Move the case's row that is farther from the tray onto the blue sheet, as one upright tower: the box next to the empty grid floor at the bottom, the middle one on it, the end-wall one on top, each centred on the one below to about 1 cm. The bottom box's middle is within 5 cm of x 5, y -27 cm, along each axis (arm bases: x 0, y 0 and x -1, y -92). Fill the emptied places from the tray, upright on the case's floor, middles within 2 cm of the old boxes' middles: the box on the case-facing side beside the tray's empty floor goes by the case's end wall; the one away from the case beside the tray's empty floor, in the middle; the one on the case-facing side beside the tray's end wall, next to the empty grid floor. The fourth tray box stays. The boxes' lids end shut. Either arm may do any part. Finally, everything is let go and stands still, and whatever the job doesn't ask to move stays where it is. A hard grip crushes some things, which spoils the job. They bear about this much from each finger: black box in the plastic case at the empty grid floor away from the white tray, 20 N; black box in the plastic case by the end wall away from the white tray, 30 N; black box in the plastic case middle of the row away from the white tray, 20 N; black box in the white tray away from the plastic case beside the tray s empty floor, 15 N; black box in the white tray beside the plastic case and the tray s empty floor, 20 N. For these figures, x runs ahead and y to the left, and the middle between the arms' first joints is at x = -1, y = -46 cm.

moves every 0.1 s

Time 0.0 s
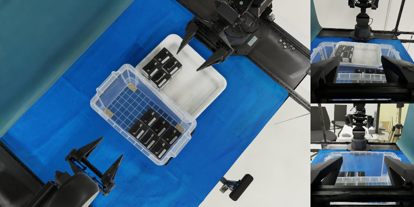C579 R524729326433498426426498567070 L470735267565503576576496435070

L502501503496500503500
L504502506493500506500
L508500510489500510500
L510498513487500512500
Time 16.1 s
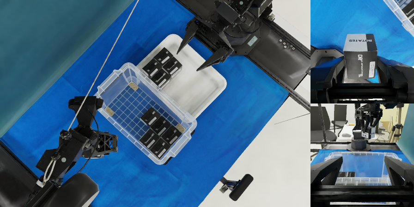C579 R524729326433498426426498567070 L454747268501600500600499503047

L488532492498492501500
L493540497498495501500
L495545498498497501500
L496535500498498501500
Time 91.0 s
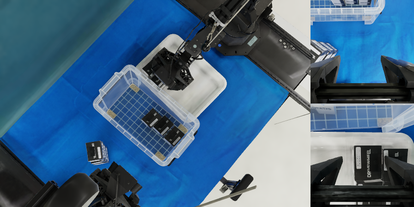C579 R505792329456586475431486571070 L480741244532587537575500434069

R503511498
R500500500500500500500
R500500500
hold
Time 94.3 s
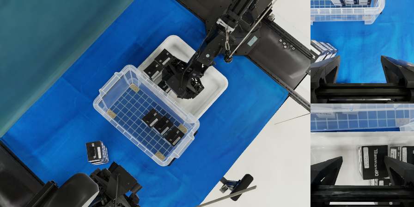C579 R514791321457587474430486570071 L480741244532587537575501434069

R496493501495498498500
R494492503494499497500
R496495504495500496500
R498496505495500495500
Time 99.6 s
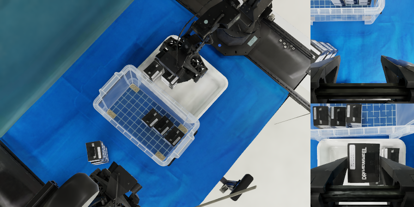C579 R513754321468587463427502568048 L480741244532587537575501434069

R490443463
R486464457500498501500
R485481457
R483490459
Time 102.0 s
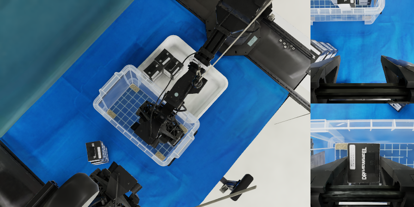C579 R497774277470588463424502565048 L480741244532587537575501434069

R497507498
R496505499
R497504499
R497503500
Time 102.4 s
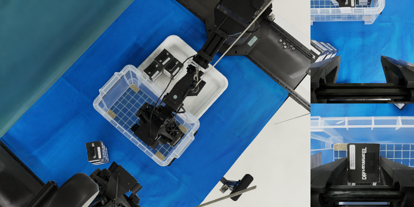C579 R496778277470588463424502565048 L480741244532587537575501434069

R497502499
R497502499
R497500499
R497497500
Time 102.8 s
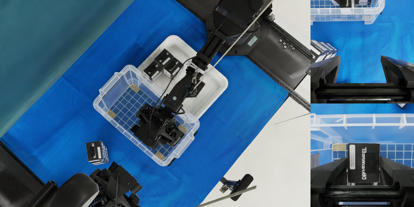C579 R496781277470588463424502565048 L480741244532587537575501434069

R497495500
R497494499
R497494500
R498494500
R498494500
R498494500
R498494500
R498495500
R498495500
R499494500
R498496500
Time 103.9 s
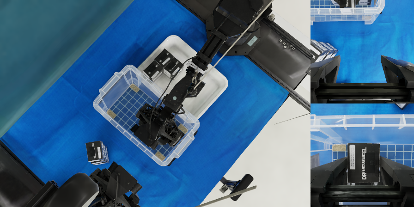C579 R496780276470588462424502565048 L480741244532587537575501434069

R499497500
R499498500
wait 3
R500503498500499501500
R500507495
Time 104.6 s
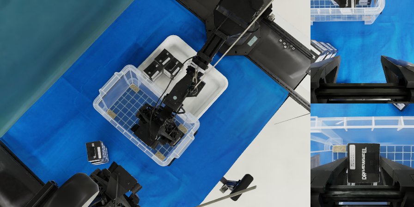C579 R496780276469587461424501565048 L480741244532587537575501434069

R501512496
R503518498
R505525499
R506530500503499498500
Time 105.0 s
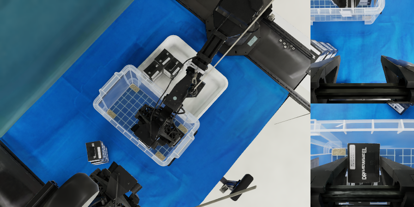C579 R495780275467585460424501565048 L480741244532587537575501434069

R507533501503499497500
R508532500503499497500
R507526500502499498500
R508524499502499498500
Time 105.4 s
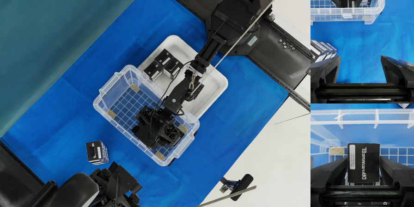C579 R495787275468586460424501565048 L480741244532587537575500434069

R507524500503499498500
R507525500503499498500
R506521500503499498500
R507520500502499498500
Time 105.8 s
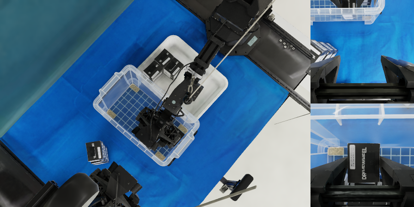C579 R495789275468586460423501564048 L480741244532587537575500434069

R506521500502500498500
R506521499502499498500
R505522500503499498500
R506519500503499498500
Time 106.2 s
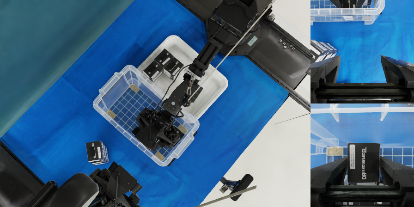C579 R495792275468586460424501565048 L480741244532587537575500434069

R506516500503499498500
R506514500502499498500
R506513500
R506513500
R506514501502499498500
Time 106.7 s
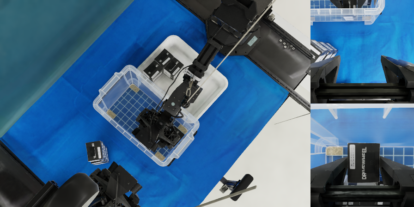C579 R495794275468586461424501565048 L480741244532587537575500434069

R506510500
R504507501
R502503500
R500502501
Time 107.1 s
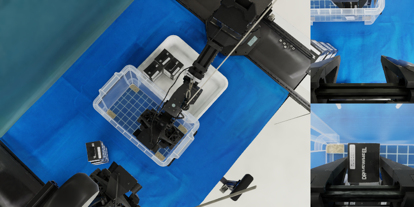C579 R496796275470587461423502564048 L480741244532587537575500434069

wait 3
R500501500
R500502500
R500502500501500500515
R500501500500500500515
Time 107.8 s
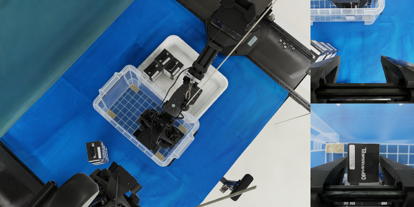C579 R496796275470587462423501564056 L480741244532587537575500434069

R500499500500500500510
hold
hold
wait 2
R500483500
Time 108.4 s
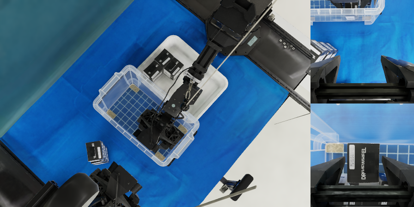C579 R497797275470588462423501564061 L480741244532587537575500434069

R500467499
R500445502
R501430504497500502500
R503425510497500502500
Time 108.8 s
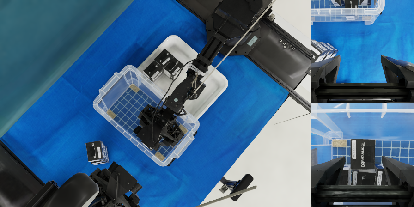C579 R498782277471589464423501564061 L480741244532587537575500434069

R503425514497501502500
R506429522498501502500
R509434529
R510450534499502503509
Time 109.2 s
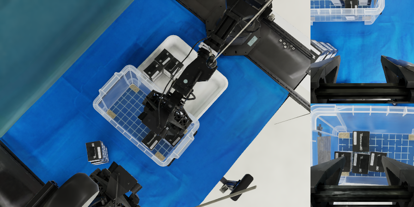C579 R502763284471588463422501563061 L480741244532587537575500434069

R511467537500503503509
R514483539502503503505
R508491527501503502500
R508498528501503502500
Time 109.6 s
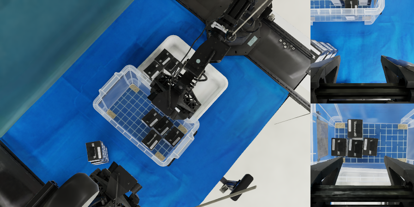C579 R507754295467587464424498564069 L480741244532587537575500434069

R511503533502503502500
R514504538502504502500
R509503527501503502500
R508504527502503502500
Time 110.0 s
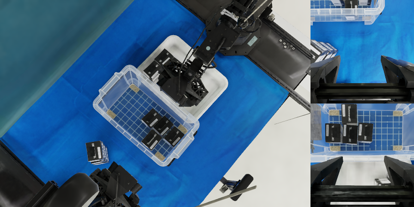C579 R513755306465587467425495566069 L480741244532587537575500434069

R511506532502503502500
R514507538503503502500
R509506527502503501500
R508510528503503502500
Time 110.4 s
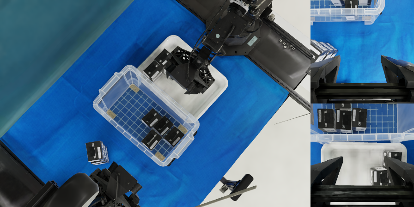C579 R517756315462587469427492567069 L480741244532587537575500434069

R509515532503504502500
R511515537503504503500
R507512525503503501500
R503519523503503501500
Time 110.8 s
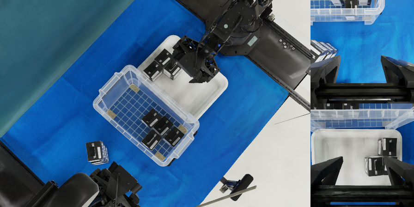C579 R522760326458586472429488569069 L480741244532587537575500434069

R502528525503503500500
R502533529502503501500
R500524520502502500500
R496527515
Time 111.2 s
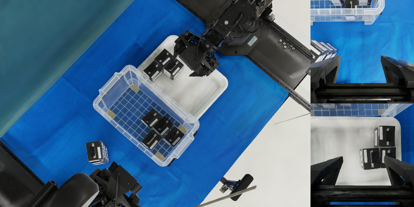C579 R523768334456586474430486570069 L480741244532587537575500434069

R494534512
R493536512
R493533510
R494529507
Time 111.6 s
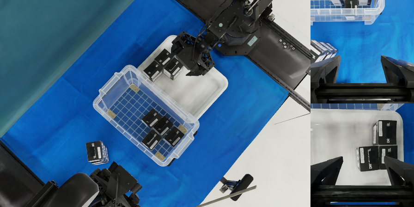C579 R520777337456586474430486570069 L480741244532587537575500434069

R495525505
R495521505
R496517504
R496516504
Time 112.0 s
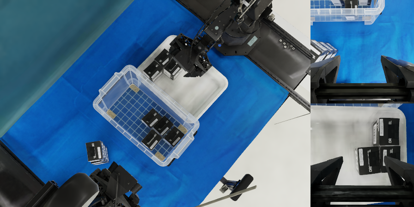C579 R519782337456586474431486571069 L480741244532587537575500434069

R497515504
R497515504
R497515504
R498514505
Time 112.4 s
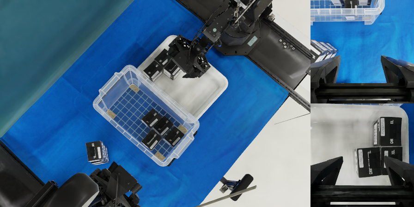C579 R518785337456586474430486570069 L480741244532587537575500434069

R498510504
R499508504
R499508504
R499507503
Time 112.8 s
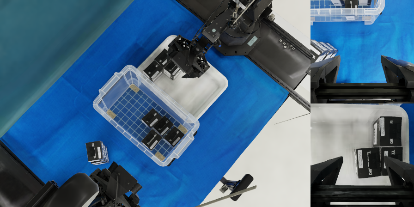C579 R518786338456586474430486570069 L480741244532587537575500434069

R500507504
R500504503
R500503502
R500502501
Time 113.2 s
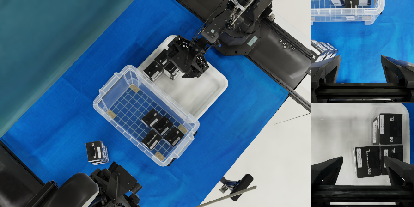C579 R518787338457587475431486571069 L480741244532587537575500434069

hold
hold
hold
R500502500500498500500
R501505500500495500500
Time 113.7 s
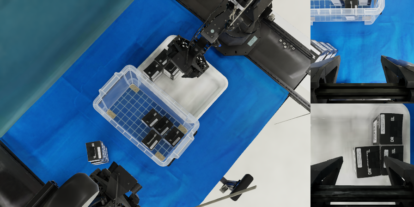C579 R518788339457587475429485569069 L480741244532587537575500434069

R502506501500494500500
R503507501499494500500
R502507500499497500500
R501508500
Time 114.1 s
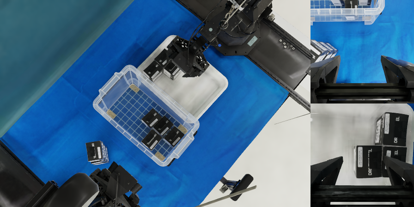C579 R518790339459587472425485565069 L480741244532587537575500434069

R500507499
R501507499
R501507500
R501506500
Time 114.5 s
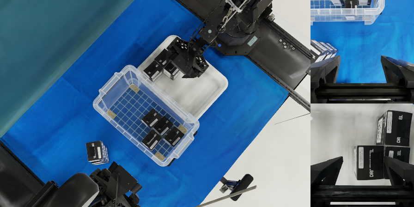C579 R518792339458587472425485565069 L480741244532587537575500434069

R501506500
R500500500
R500500500500500500500
hold
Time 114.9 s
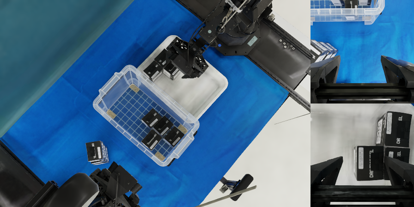C579 R518793339458586472425484564070 L480741244532587537575500434069

hold
R504503497
R507504494
R511503490
